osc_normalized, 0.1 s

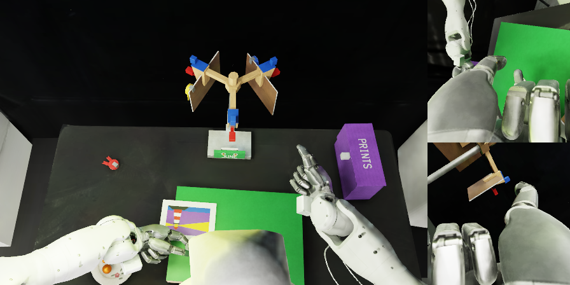R 534 -183 204, 68 68 27, -47 12 88, 93, tips -62 -45 199, -60 -153 199, -22 -77 99, -1 -79 92, 17 -86 81. L 257 128 121, -45 -85 -27, 45 5 -89, 22, tips -44 83 194, -43 113 195, -20 76 100, 0 77 94, 19 84 83. Camera 49 44 1232, 45 1 -90, 2 -100 -1

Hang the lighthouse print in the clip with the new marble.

[0.000, 0.000, 0.000, 0.000, 0.000, 0.000, -0.99, 0.000, 0.000, 0.000, 0.000, 0.000, 0.000, 0.000, 0.000, 0.000, 0.000, 0.000, 0.000, 0.000, 0.000, 0.000, 0.077, 0.071, 0.003, -0.068, 0.065, 0.209, 0.54, 0.000, 0.000, 0.000, 0.000, 0.000, 0.000, 0.000, 0.000, 0.000, 0.000, 0.000, 0.000, 0.000, 0.000, 0.000]
